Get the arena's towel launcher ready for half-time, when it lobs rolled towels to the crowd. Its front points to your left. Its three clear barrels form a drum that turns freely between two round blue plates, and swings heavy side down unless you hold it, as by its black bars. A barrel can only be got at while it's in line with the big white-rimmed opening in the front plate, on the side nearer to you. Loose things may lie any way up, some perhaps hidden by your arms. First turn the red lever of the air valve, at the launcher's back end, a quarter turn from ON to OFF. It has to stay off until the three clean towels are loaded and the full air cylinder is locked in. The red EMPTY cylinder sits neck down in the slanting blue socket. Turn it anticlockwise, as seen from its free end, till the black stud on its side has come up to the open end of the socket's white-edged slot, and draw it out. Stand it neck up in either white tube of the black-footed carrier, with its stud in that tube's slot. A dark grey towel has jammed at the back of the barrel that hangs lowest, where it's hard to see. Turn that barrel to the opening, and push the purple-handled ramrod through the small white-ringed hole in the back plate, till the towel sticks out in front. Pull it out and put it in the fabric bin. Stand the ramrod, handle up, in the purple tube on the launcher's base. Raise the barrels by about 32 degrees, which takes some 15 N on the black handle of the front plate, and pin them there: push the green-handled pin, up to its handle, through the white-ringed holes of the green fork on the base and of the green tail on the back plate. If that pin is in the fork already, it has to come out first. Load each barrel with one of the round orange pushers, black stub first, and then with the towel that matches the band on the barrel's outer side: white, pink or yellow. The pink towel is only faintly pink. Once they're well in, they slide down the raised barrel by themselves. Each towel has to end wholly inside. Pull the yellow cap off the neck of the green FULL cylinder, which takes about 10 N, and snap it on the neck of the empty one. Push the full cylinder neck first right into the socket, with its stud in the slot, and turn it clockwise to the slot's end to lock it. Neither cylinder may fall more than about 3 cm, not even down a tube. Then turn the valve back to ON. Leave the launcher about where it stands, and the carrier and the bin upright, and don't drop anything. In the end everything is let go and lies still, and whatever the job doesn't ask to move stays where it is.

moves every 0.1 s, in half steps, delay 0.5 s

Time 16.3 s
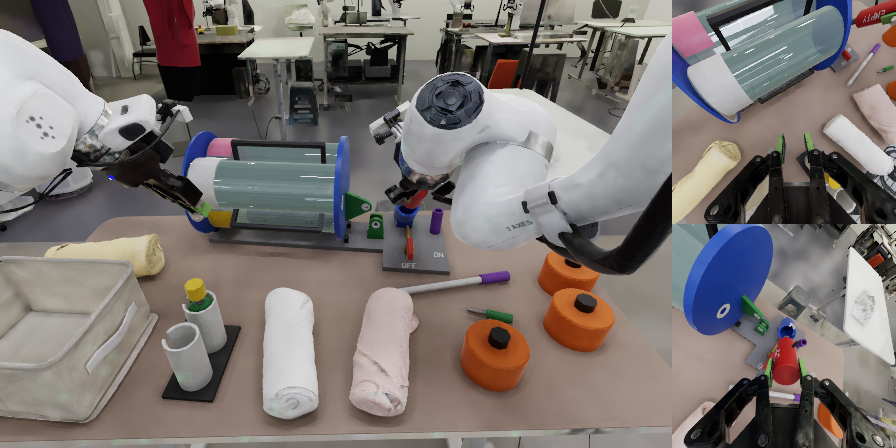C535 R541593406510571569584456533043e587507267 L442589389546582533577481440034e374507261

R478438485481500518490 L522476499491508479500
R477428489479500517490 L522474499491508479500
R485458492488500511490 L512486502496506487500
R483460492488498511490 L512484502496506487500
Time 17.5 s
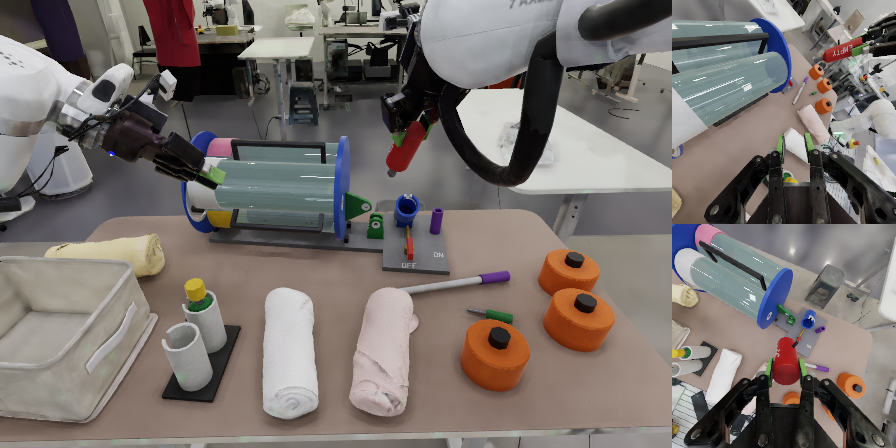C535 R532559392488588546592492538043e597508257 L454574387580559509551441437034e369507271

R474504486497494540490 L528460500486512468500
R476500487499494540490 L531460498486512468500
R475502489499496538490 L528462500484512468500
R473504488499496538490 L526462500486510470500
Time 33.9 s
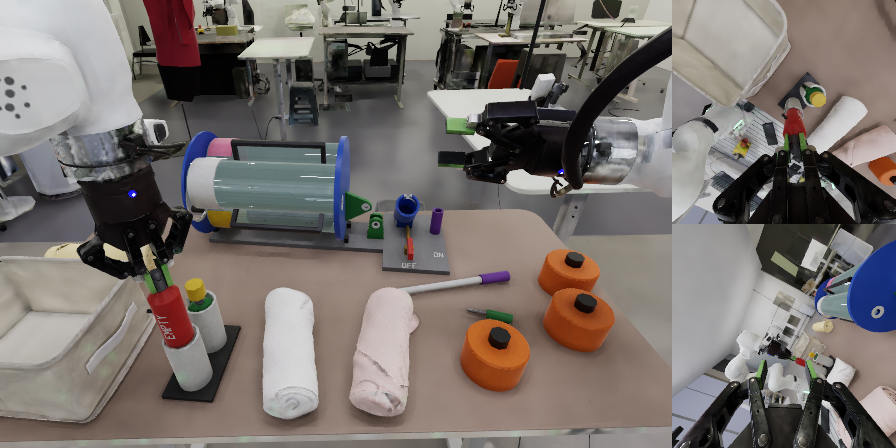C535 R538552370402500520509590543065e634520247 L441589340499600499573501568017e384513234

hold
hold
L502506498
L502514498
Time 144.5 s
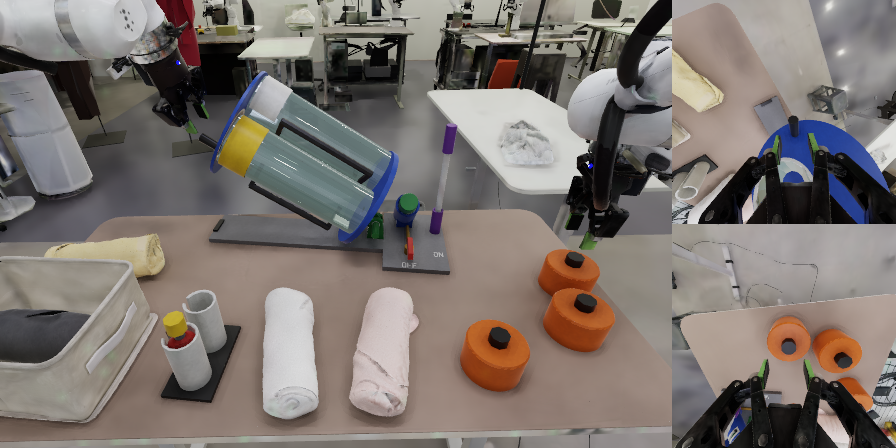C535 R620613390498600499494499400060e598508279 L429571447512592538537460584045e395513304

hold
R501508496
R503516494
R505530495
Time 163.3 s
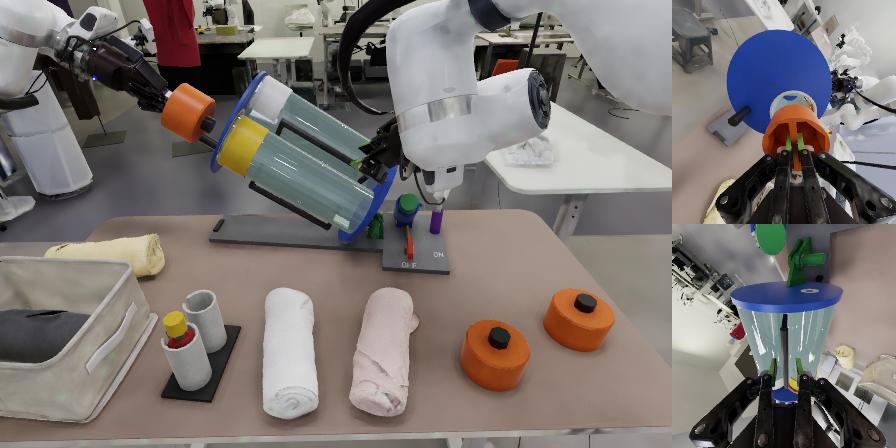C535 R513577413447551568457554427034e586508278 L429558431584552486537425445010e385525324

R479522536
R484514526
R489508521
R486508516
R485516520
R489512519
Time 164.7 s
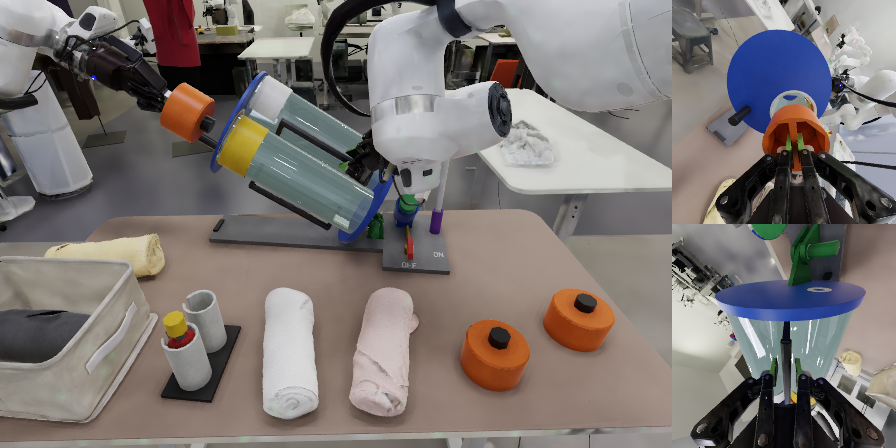C535 R508583422449551569457554428027e581511289 L428558431584552487537425445010e385525323

hold
hold
hold
R500500502498498500500
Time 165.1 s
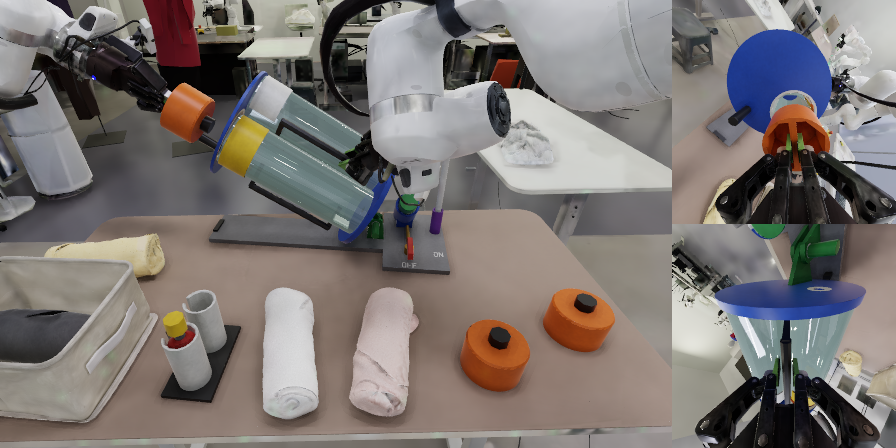C535 R507583422449551569457554428023e581511289 L428558431584552487537425445010e385525323

R501498504494496501500
R505496507488492502500
R507494507484490502500
R507494505488492500500
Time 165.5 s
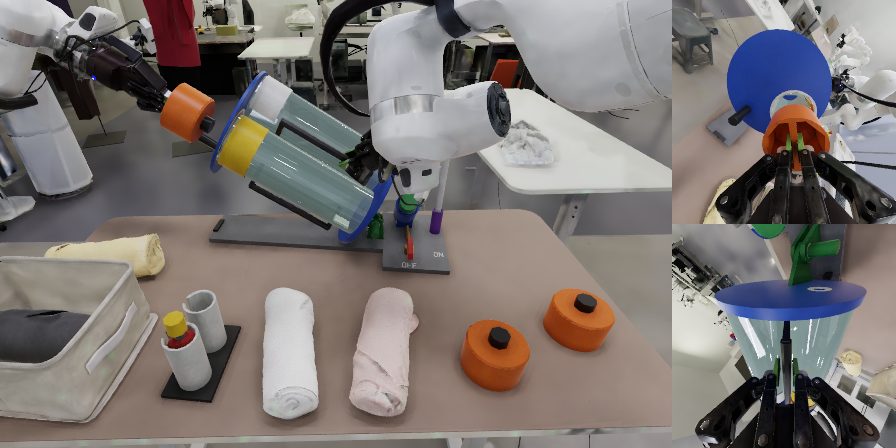C535 R507583422448551569457554428023e581511289 L428558431584552486537425445010e385525323

R505496505492496501500
R502496502492496501500
R504494503494496499477
R504496503498498500477
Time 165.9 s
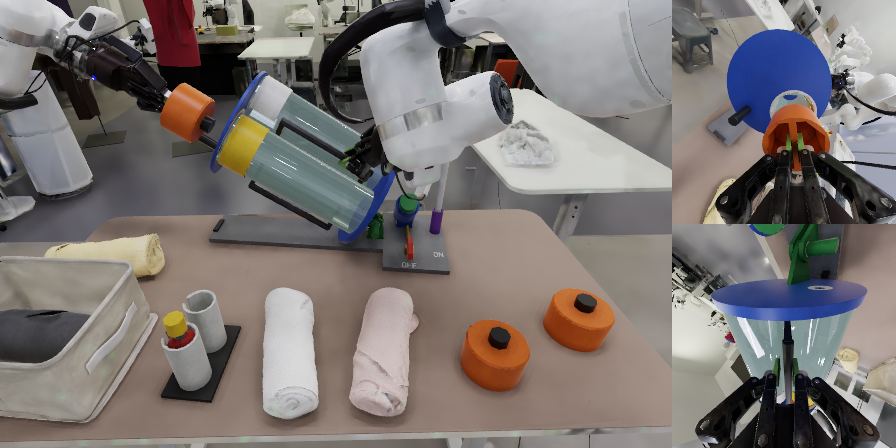C535 R507583424445555563459549423023e582511289 L428558431584552486537425445010e385525323

R500498500500500500480
R500498500502502500485
R500498500500502500485
R500498500500500500485
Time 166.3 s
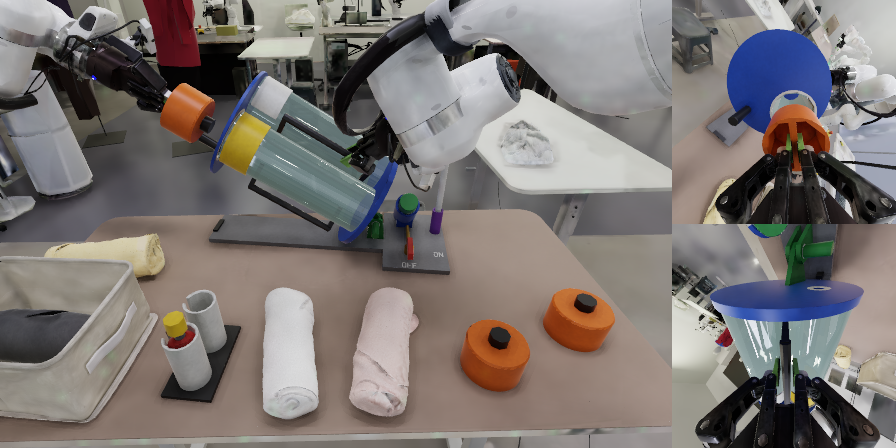C535 R508582425443558557462543418021e583511289 L428558431584552486537425445010e385525323

hold
hold
hold
hold
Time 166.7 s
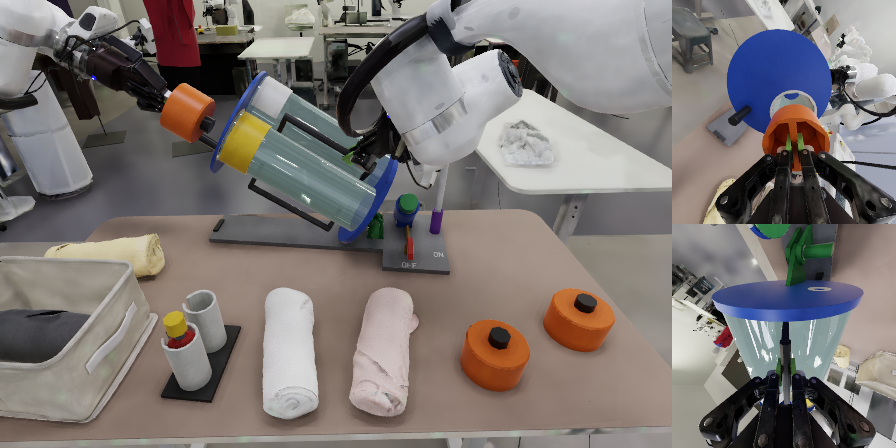C535 R509582425443559557462543418015e583511289 L428558431584552486537425445010e385525323

hold
hold
hold
hold
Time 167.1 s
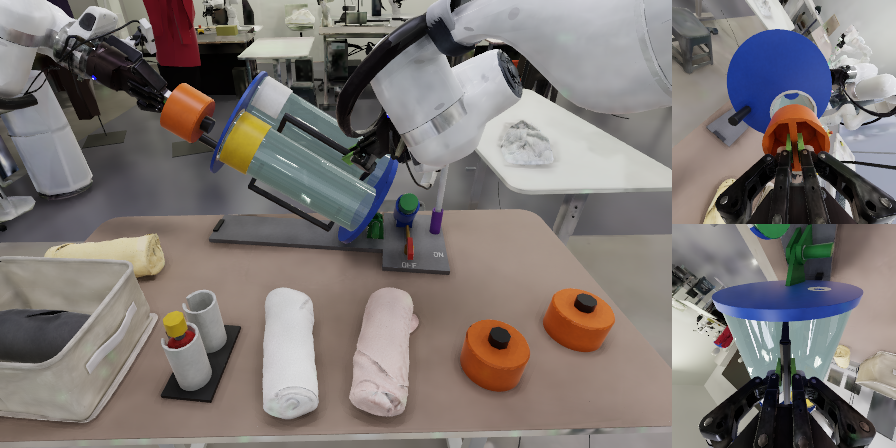C535 R509582425443559557462543418015e583511289 L429558431584552486537425445010e385525323

L504502501
L508504501
L520508503500498500490
L528510502
L532514500
L532514500500498500490
L528516500
L529514498
L525516495
L525516497
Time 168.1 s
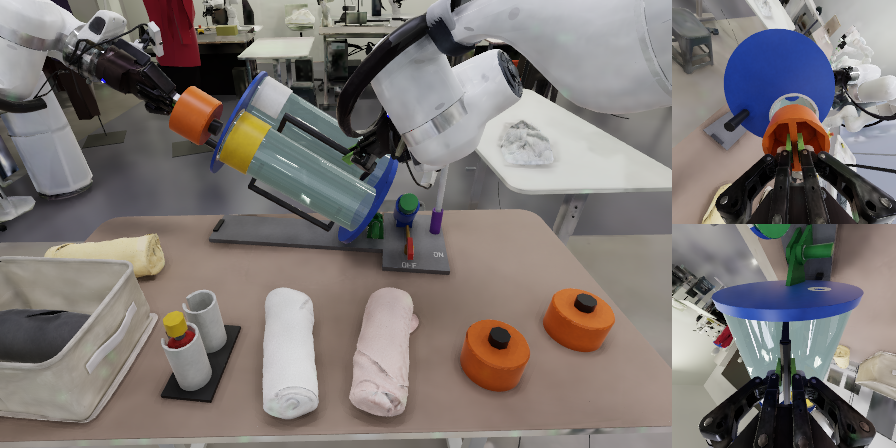C535 R509582425443559557463543418015e583511289 L433560432584552487538426445010e387524323

L531518496
L533518496
L525514497
L520512499
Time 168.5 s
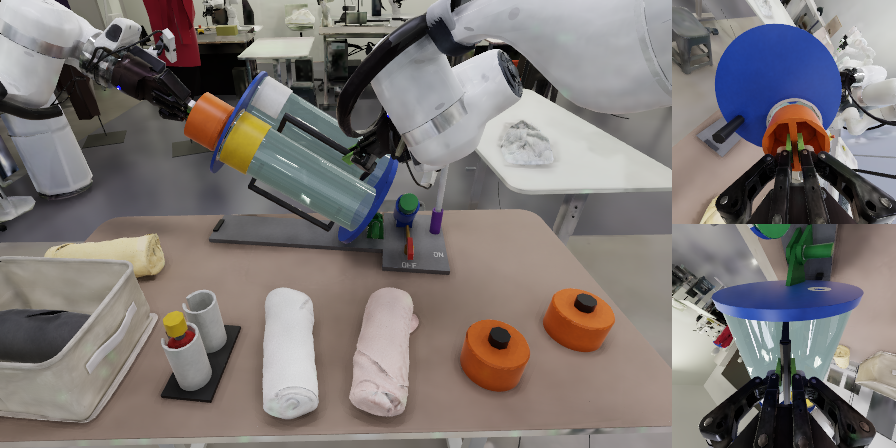C535 R509582425443559557463543418015e583511289 L439563431584552488538426445010e389523321

L514508500
L518510498
L516508498
L512506500
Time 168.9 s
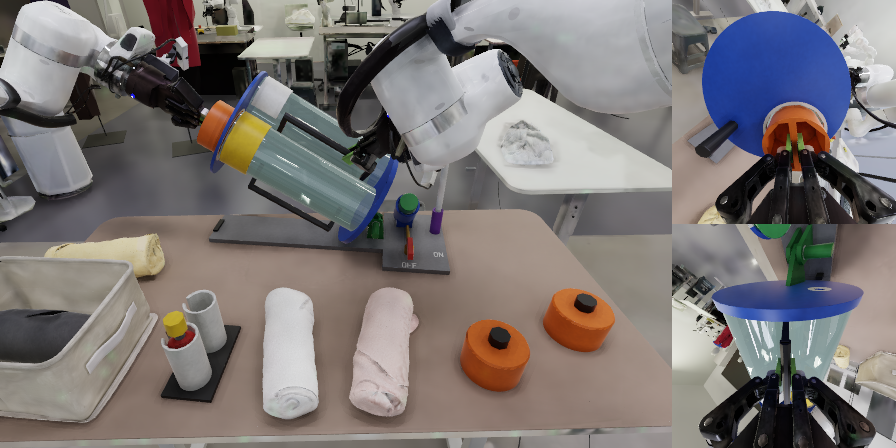C535 R509582425443559557463543418015e583511289 L445567430584553488538426445010e391522320

L508502501
L510504501
L512504500
L512506500
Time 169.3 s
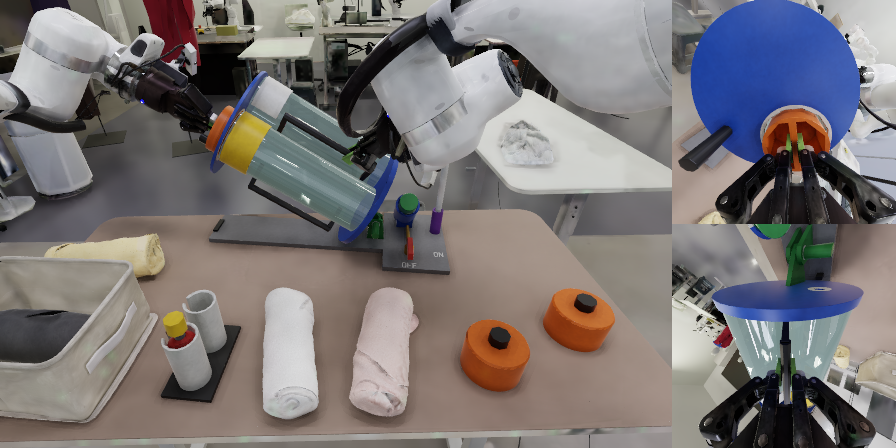C535 R509582425443559557463543418015e583511289 L448569430584553488539426445010e392522320

L508502501
hold
hold
hold
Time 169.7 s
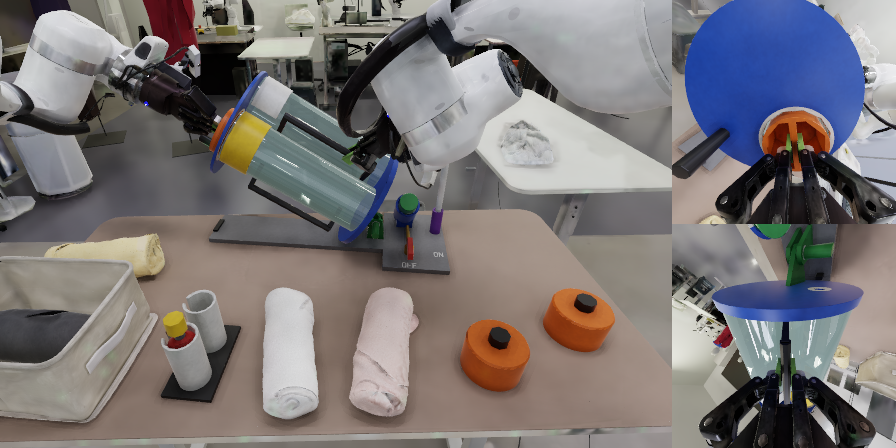C535 R509582425443559557463543418015e583511289 L450570429584553488539426445010e392521319

L500498502502498498519
L500498502502498498519
L500498502500498500519
L500502498498502500510
L500502500
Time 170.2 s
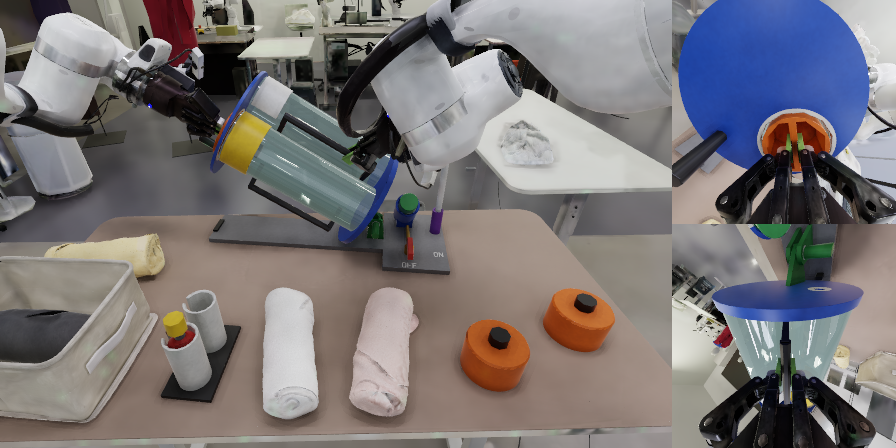C535 R509582425443559557463543418015e583511289 L451571429584553488539426445010e393521319

hold
hold
hold
hold
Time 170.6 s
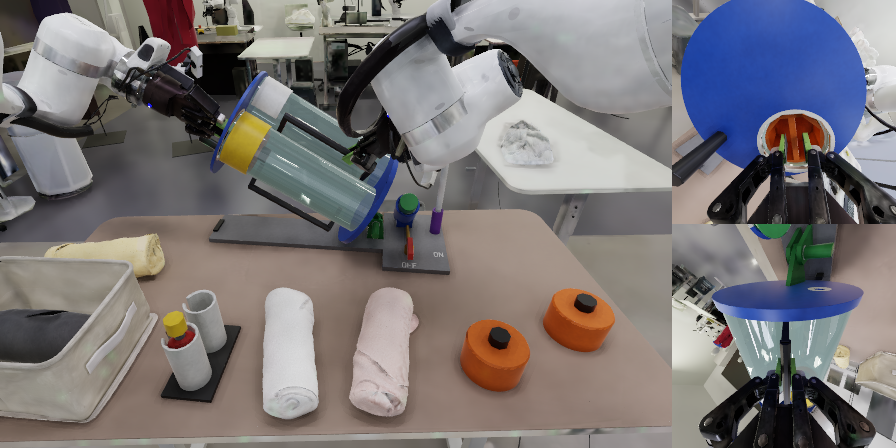C535 R509582425443559557463543418015e583511289 L452570430585552489539426445029e392521319

hold
hold
hold
L488494500
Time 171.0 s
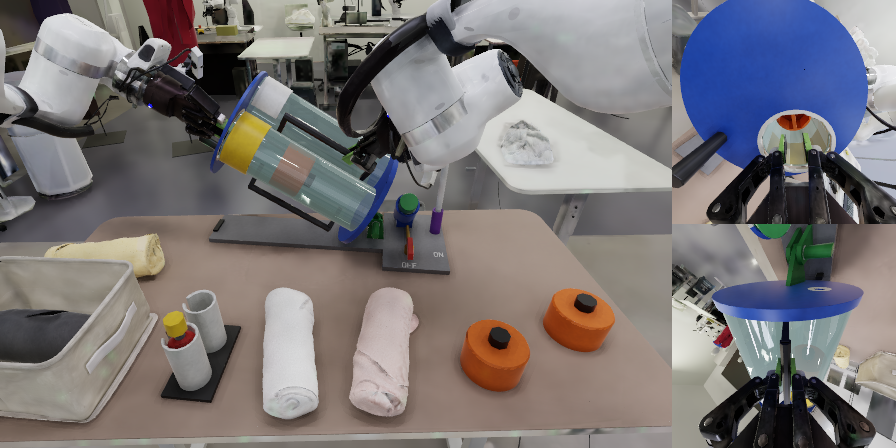C535 R509582425443559557463543418015e583511289 L451571430585552488538426445029e392521319

L477486503
L449468507
L430456511
L422466508501502504540
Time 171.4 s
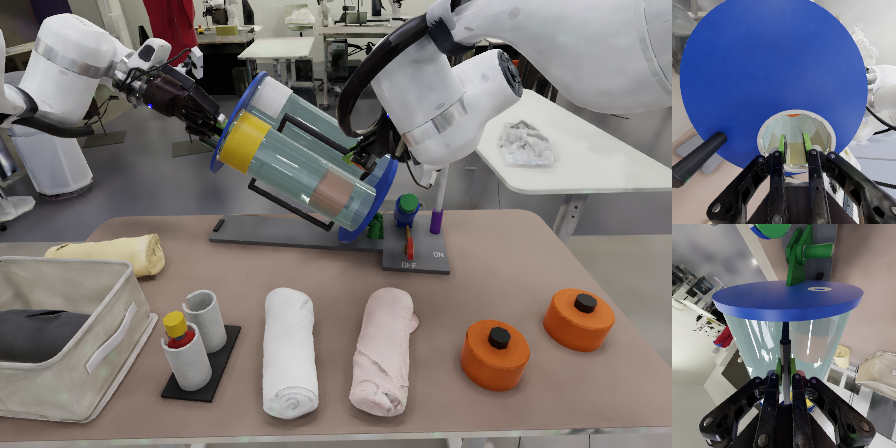C535 R509582425443559557463543418015e583511289 L451571430585552488538426445029e392521319

L429484503503506506540
L451494502505506505540
L450512495507508507540
L445532487511512512535
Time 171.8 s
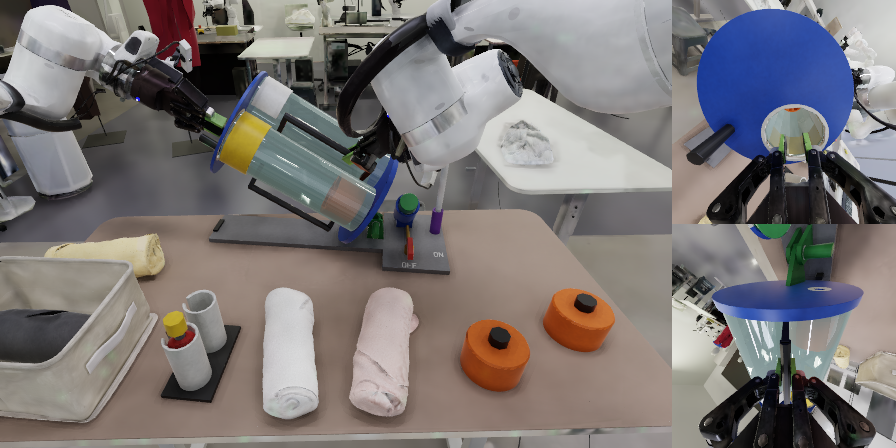C535 R509582425443559557463543418015e583511289 L444566430585552489538426445029e390522320

L446538485513514512526
L448538485513514512517
L450542481512514514507
L448544479514514514500
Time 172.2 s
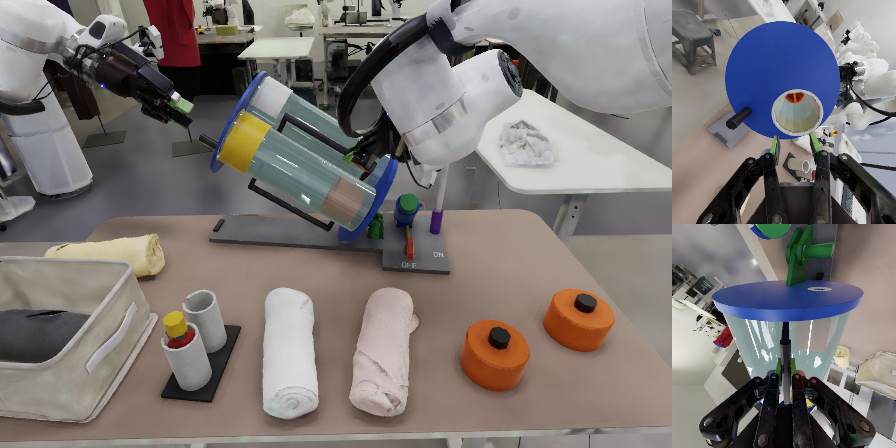C535 R509582425443559557463543418015e583511289 L430562431582555488539429442055e386523321

L469526488509508507500
L467528490509508509500
L457538488513512512500
L444548482514514514500
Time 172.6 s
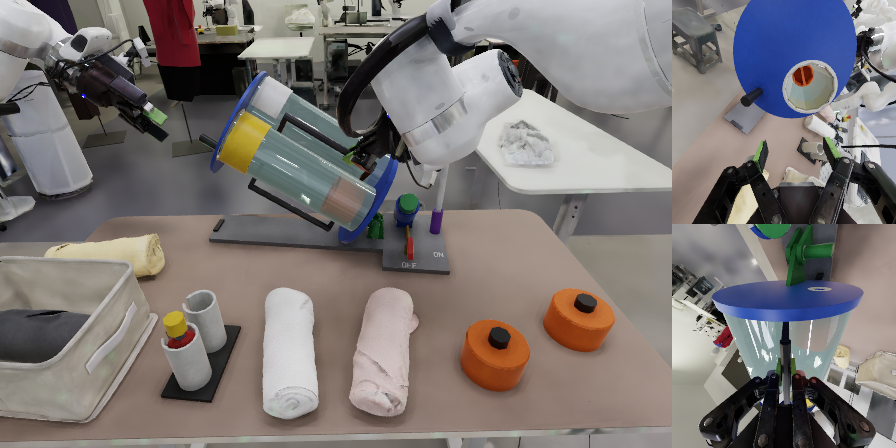C535 R509582425443559557463543418015e583511289 L419570428576564485538438432086e385523321

L467528488509508507500
L469528488509508509500
L459538486513512512500
L444548480514514514500
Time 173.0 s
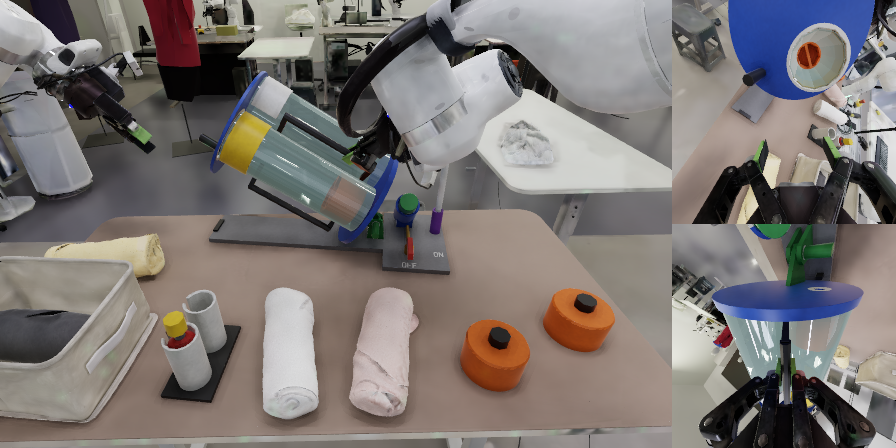C535 R509582425443559557463543418015e583511289 L410577424569570484537447424086e384521319

L467528488509508507500
L469526490509508509500
L457536488513512512500
L446548481514514514500
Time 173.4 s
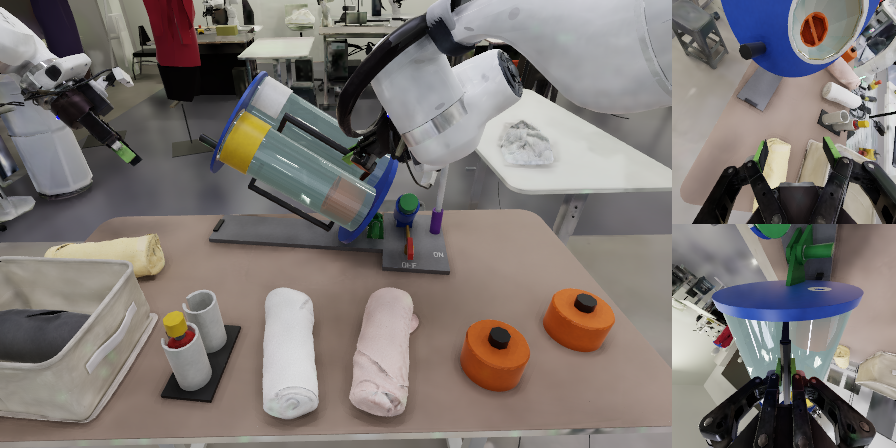C535 R509582425443559557463543418015e583511289 L401584421562577485534456417086e384520317

L467530488509508507500
L469528490511508510500
L457536488513512512500
L444548478514514514500
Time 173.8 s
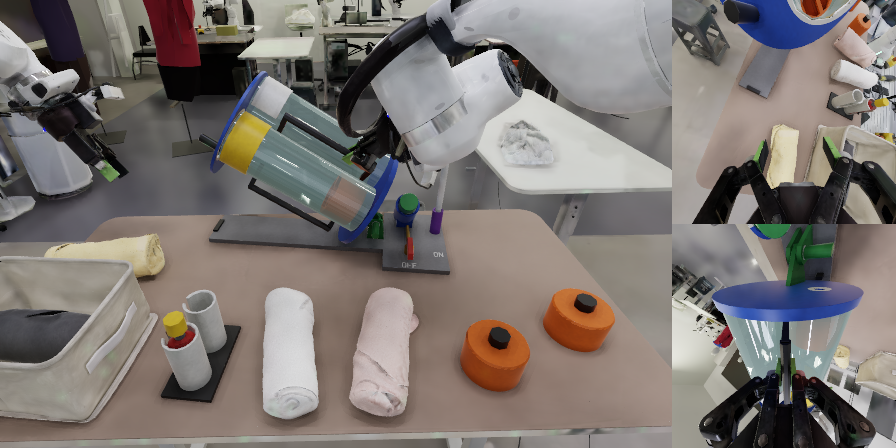C535 R509582425443559557463543418015e583511289 L392591418555582486530465411086e383518314

L467528488509508509500
L469526490509508509500
L459534488513512512500
L446546483514514514500
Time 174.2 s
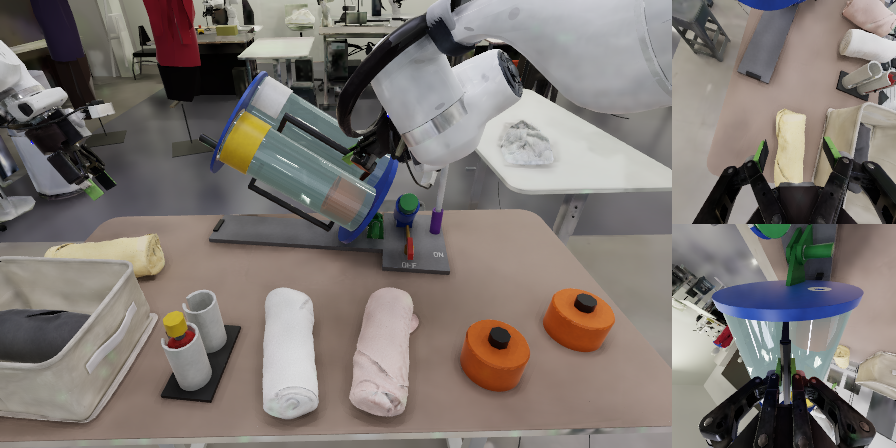C535 R509582425443559557463543418015e583511289 L384599416548587489525474407086e383516310

L465530487511508510500
L475520491507506507500
L473522492507508507500
L469526490507508507500
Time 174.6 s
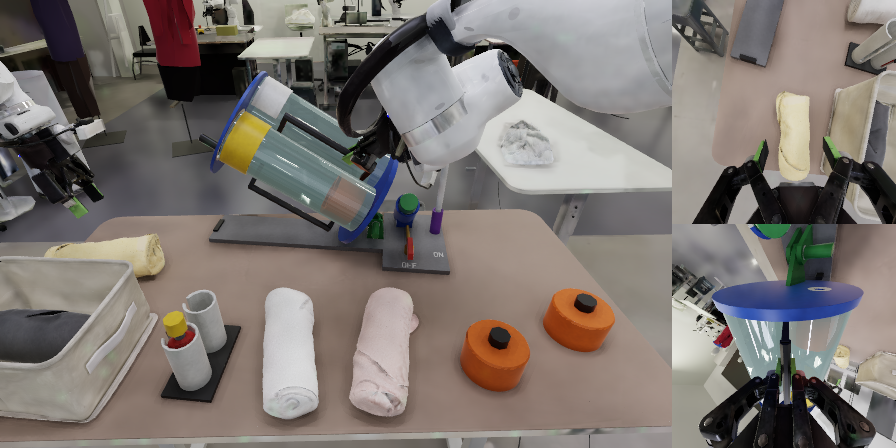C535 R509582425443559557463543418015e583511289 L375606413540591492519483403086e383514307

L477520493507506507500
L482514496505504505500
L486512496505504505500
L490508499
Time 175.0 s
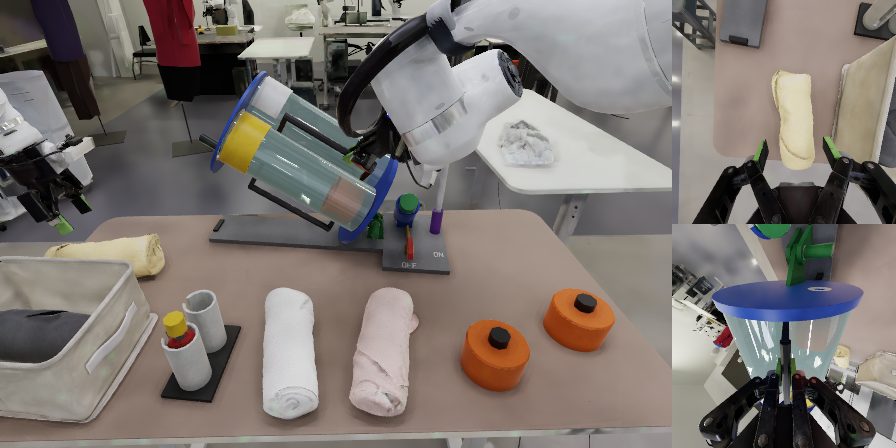C535 R509582425443559557463543418015e583511289 L367612410533594496513491401086e383512304

L492506497
L490506499504502503500
L486508498504504503500
L488510496504504503500
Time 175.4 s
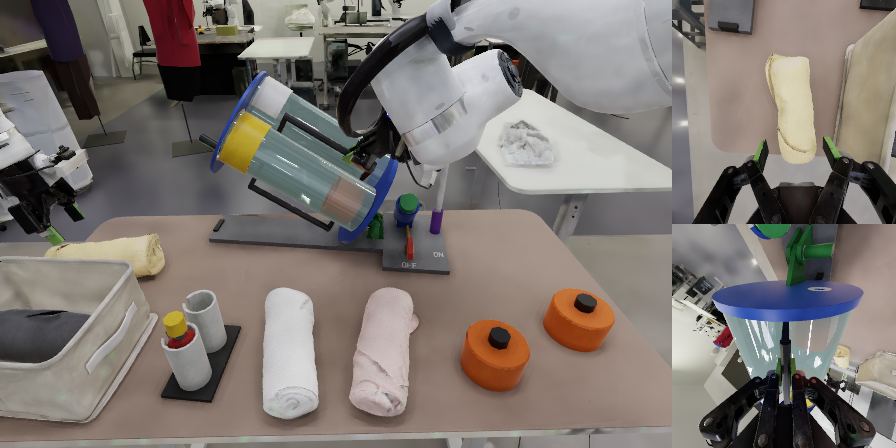C535 R509582425443559557463543418015e583511289 L363616408529596499509496401086e382512303

L492506497
L496504499
hold
hold
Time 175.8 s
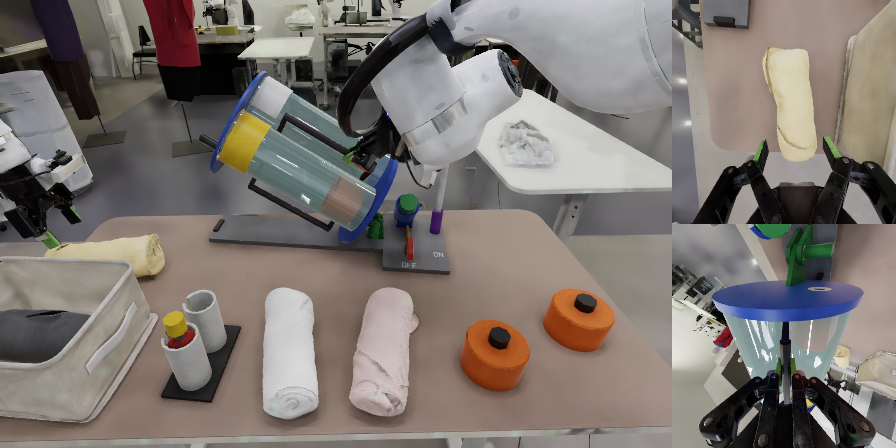C535 R509582425443559557463543418015e583511289 L361617408528596500508498400086e382512302

hold
hold
hold
L502508500502498502500
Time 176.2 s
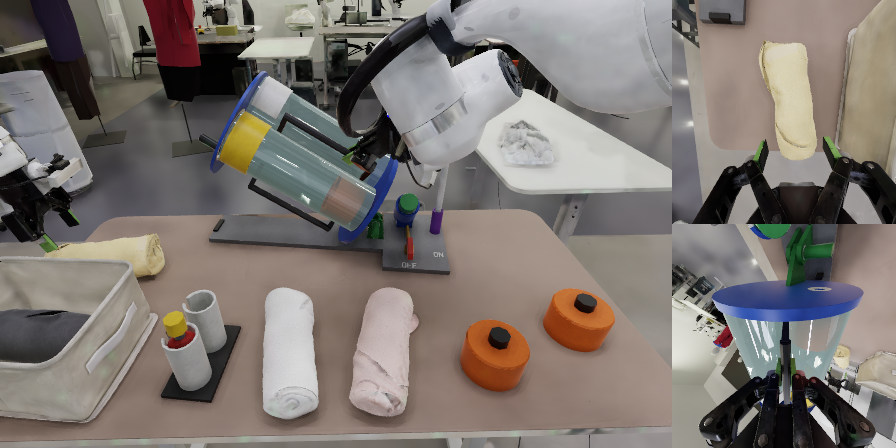C535 R509582425443559557463543418015e583511289 L359619407527596501506499400086e382512302

L504516499502496502500
L509534495502494502500
L511544495500494502500
L514548500
L513542506
L509530505
L506524503
L506520503
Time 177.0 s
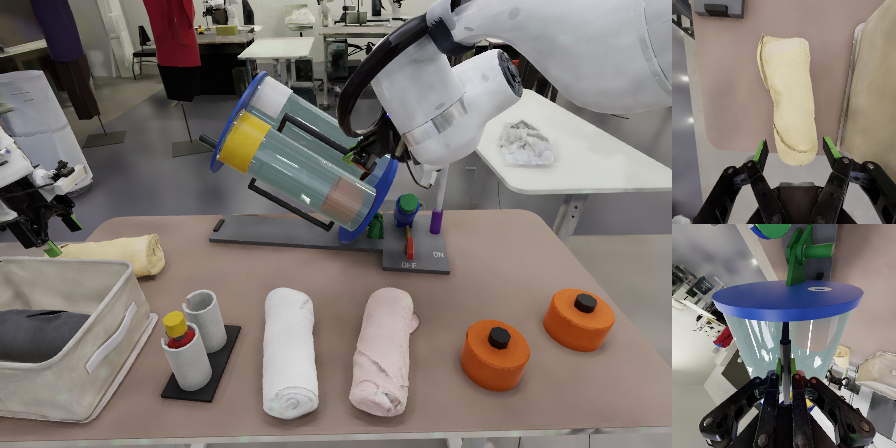C535 R509582425443559557463543418015e583511289 L360623406525597502509500400086e382512302

L506518503
L506516503
L506514503
L504510503
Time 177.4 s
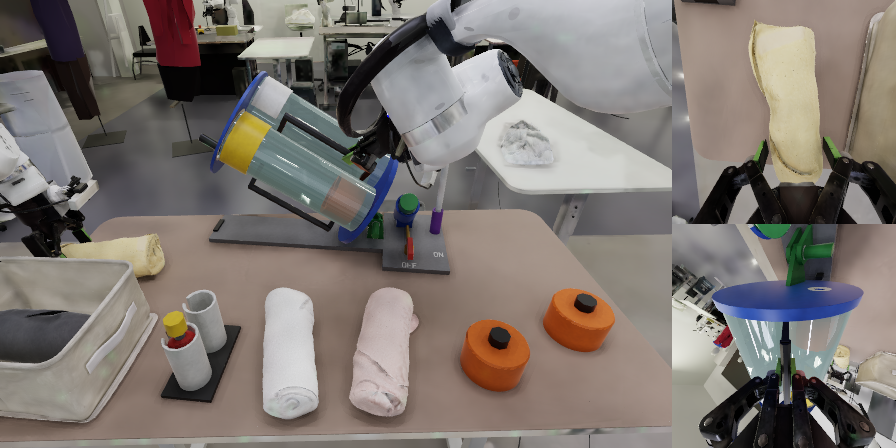C535 R509582425443559557463543418015e583511289 L362631406525597502510500400086e383513305

L506510503
L506512503
L504512503
L502506502502500498460
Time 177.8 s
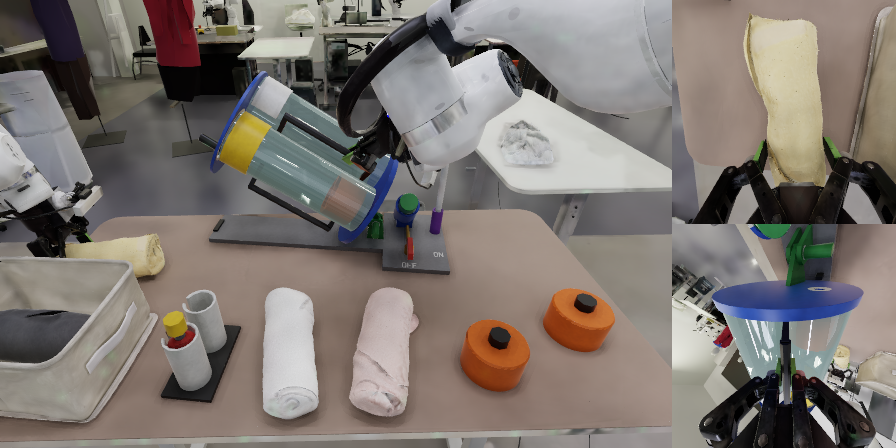C535 R509582425443559557463543418015e583511289 L363634406525597502510500400086e383513306

L502500502502500498460
L502500500500500500460
L502502500500500500460
L502504500500498500460
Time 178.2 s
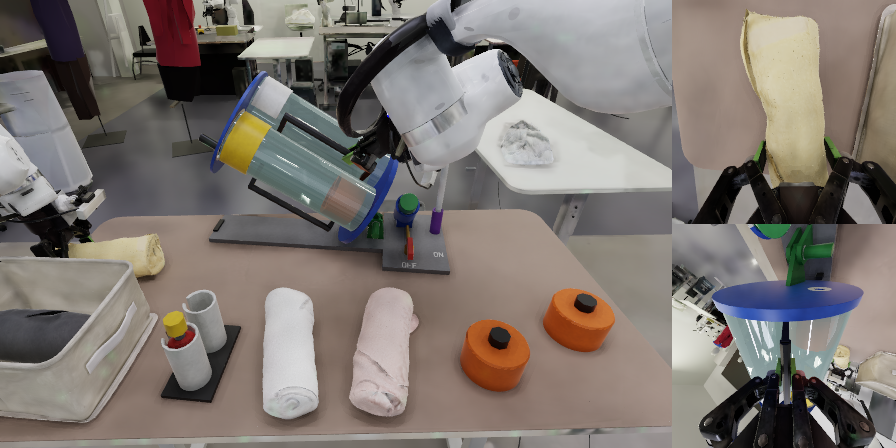C535 R509582425443559557463543418015e583511289 L364636407525597502510500400086e383514307

L500504500500498500460
L500502500500500500460
hold
hold
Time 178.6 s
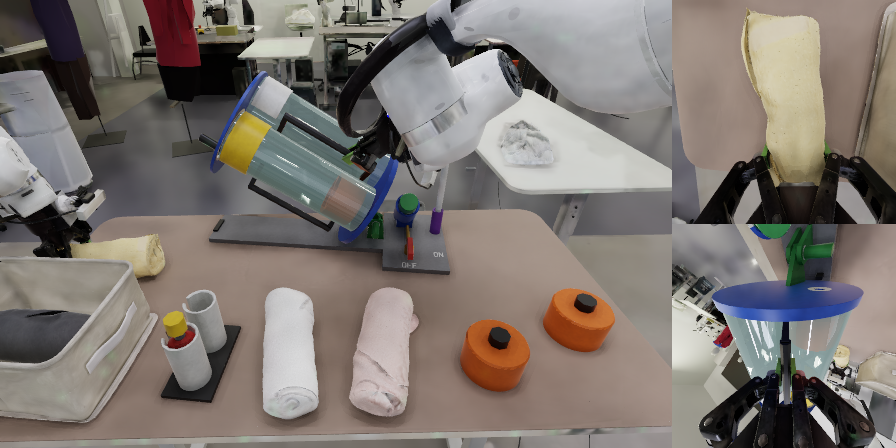C535 R509582425443559557463543418015e583511289 L364636407525597503510501400070e383514307

hold
hold
hold
hold
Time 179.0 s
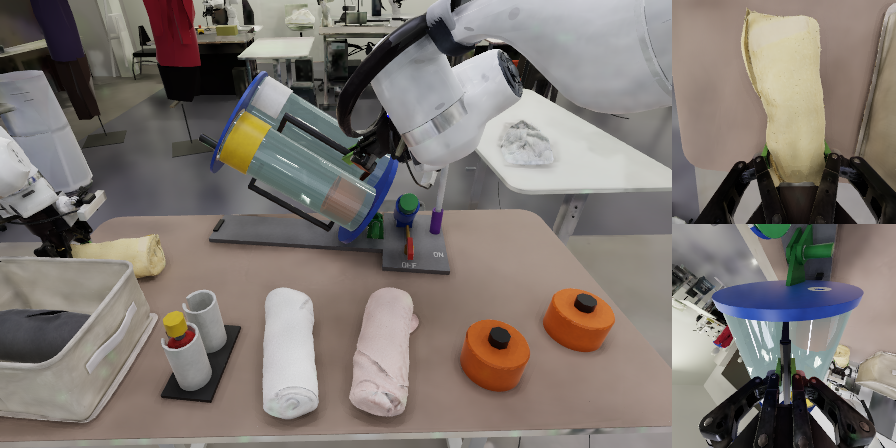C535 R509582425443559557463543418015e583511289 L364637407525597503510501401070e383514307

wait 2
L500492500
L500484500
L500458500
L500436498
L500408498
L498398498
L506392503501502504490
L515390508505504509490
L532392518510508513490
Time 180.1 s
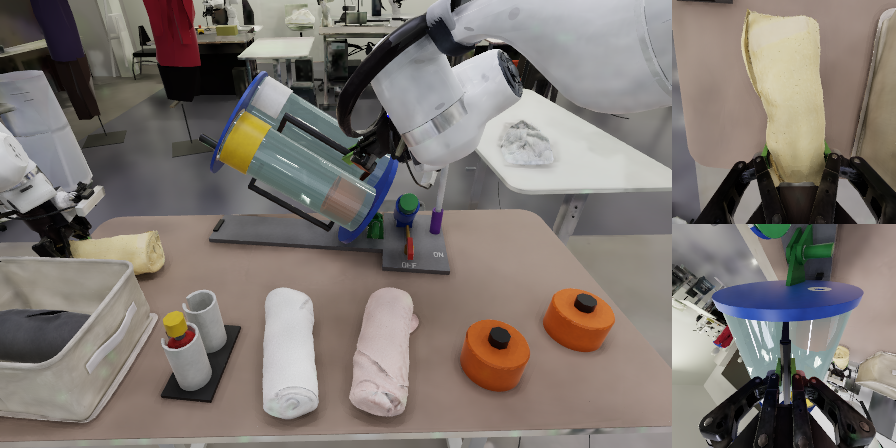C535 R509582425443559557463543418015e583511289 L364632407525597503510501400070e383513305

L541396524516510518490
L547400528517512522490
L547400528519512523490
L546400530517512522490
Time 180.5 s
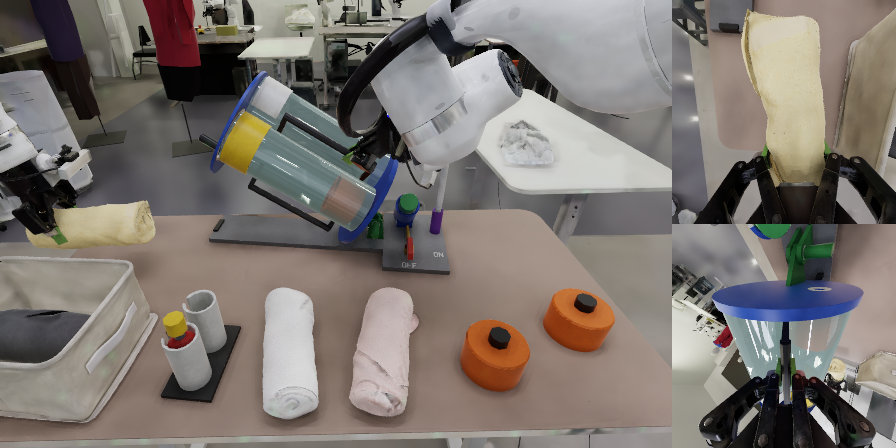C535 R509582425443559557463543418015e583511289 L365611408523597504508502400070e384509296

L544402530517512522490
L545400528519512523490
L545400528519512523490
L545398528519512523490
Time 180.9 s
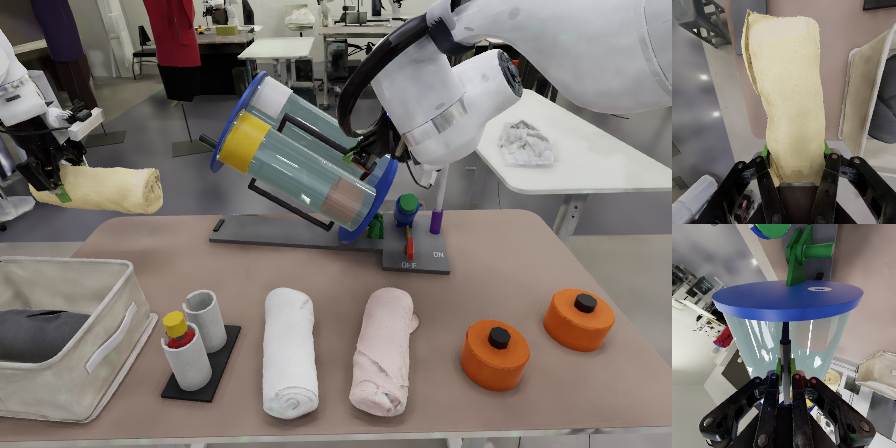C535 R509582425443559557463543418015e583511289 L374590414511598514497514401070e386507287

L546400530517512522490
L544406530515512520490
L544414532516510518490
L544450534513506512490
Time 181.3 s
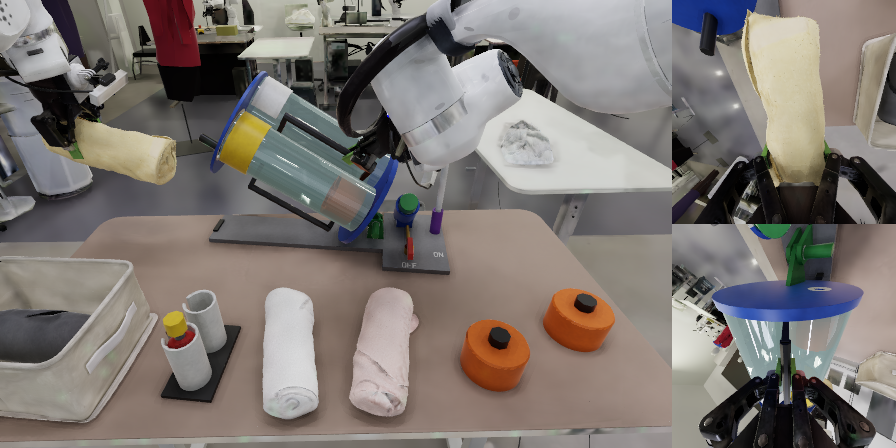C535 R509582425443559557463543418015e583511289 L384569421496596527483526405070e388506283

L540478530507502507490
L525494522
L520494519
L516498512
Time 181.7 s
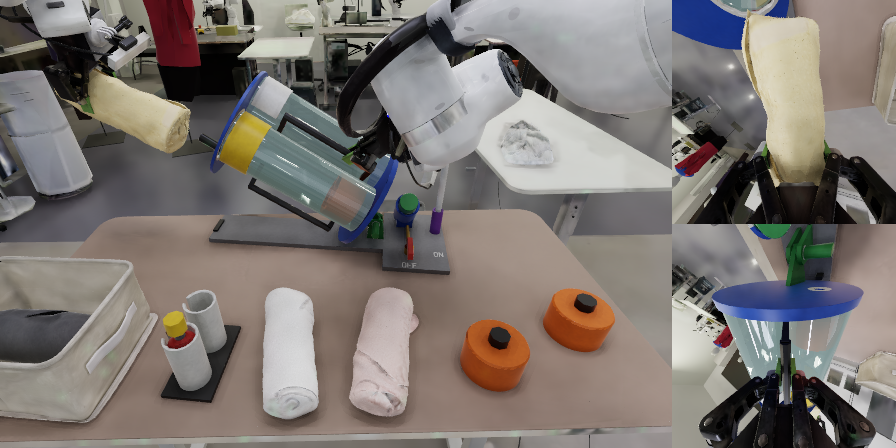C535 R509582425443559557463543418015e583511289 L395549427485590540469534411070e390506283

L516502512
L513500512
L509498507
L507498505
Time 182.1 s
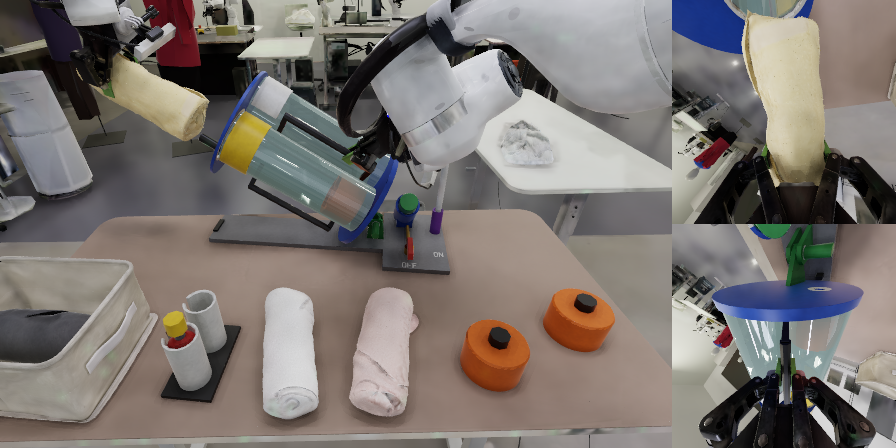C535 R509582425443559557463543418015e583511289 L403546433482588544465536414070e392507288

L509498507
L511496510
L509496509
L504494503
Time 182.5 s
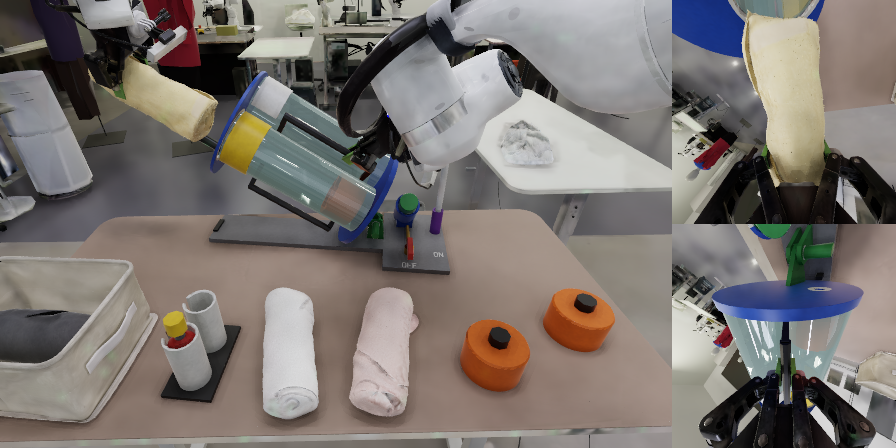C535 R509582425443559557463543418015e583511289 L406548436482588544465536413070e393508290

L500494500
L498492498
L498492498
L498492498
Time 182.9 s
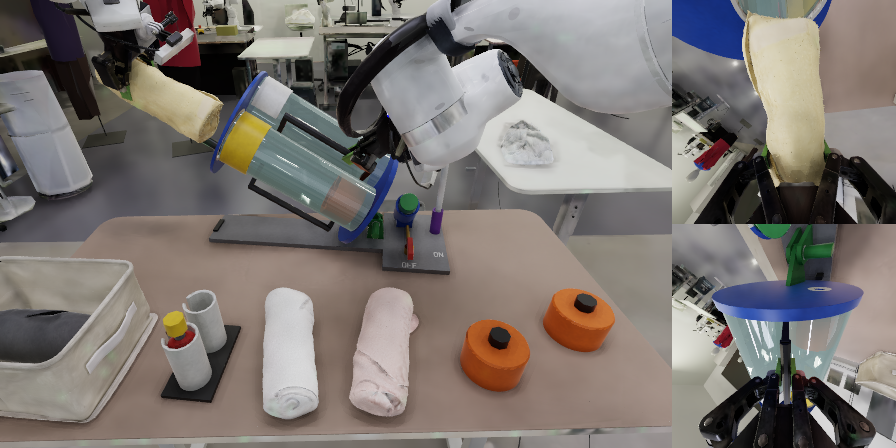C535 R509582425443559557463543418015e583511289 L408549437482588544465536413070e394508292

L498492498
L500494498
L500498500
hold
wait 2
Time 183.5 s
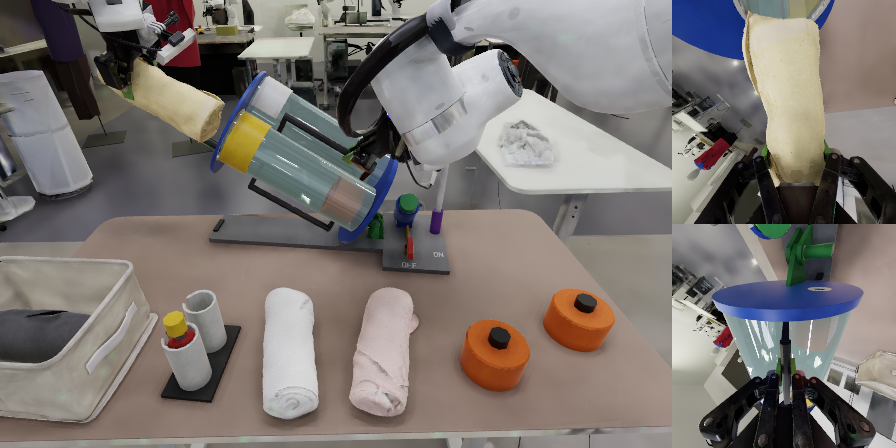C535 R509582425443559557463543418015e583511289 L408548438482588544465536413070e394508292

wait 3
L504502499
L507504495500502502490
L515508490
L522510487
L530514488
L532518490
L533522492
L533520494
